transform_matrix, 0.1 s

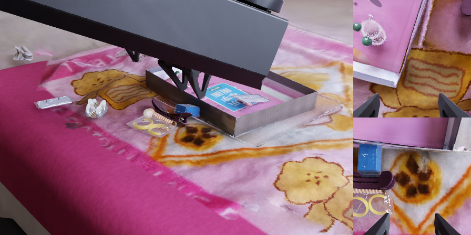R 457 -57 110, 20 3 -98, 14 -99 -1, 44. L 506 188 99, 8 -11 -99, -94 -34 -4, 60. Camera -71 -758 491, 51 73 -45, 82 -58 0
right matrix: 0.970 0.139 0.200 0.457 0.135 -0.990 0.034 -0.057 0.203 -0.006 -0.979 0.110; gripper: 0.044
left matrix: 0.333 -0.940 0.082 0.506 -0.934 -0.340 -0.113 0.188 0.134 -0.039 -0.990 0.099; gripper: 0.060

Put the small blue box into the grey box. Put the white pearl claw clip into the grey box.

right matrix: 0.969 0.141 0.204 0.461 0.136 -0.990 0.035 -0.050 0.207 -0.006 -0.978 0.109; gripper: 0.043
left matrix: 0.183 -0.981 0.068 0.485 -0.977 -0.189 -0.097 0.202 0.108 -0.048 -0.993 0.098
